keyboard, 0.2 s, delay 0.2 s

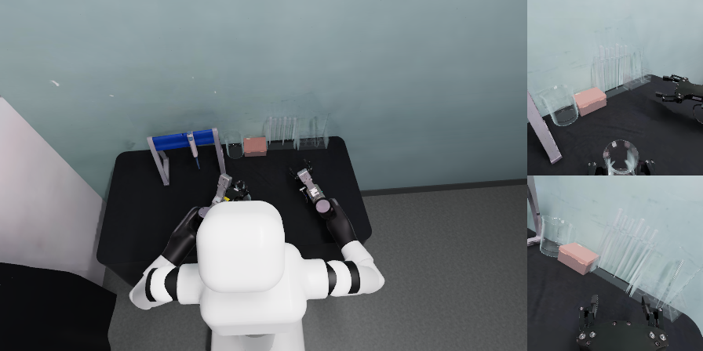R 165 1162 797, -36 9 93, 85 -37 37, 69. L -97 1150 679, 48 37 80, 86 0 -51, 36. Camera 1278, 0 84 54, 100 0 0

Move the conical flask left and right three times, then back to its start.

L> a28 s2 x14
